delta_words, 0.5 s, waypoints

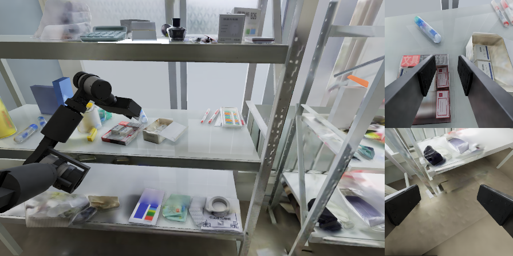R 611 685 227, 37 65 66, 86 2 -50, 86. L -269 363 770, 23 71 66, 95 0 -33, 31. Base. Head 30 29. Camera 464, 0 48 88, 100 -1 0

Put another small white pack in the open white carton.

R tipaway 0 L left 48 down 43 away 6 tipnear 6 ccw 3 tipleft 2 open 14 E499500
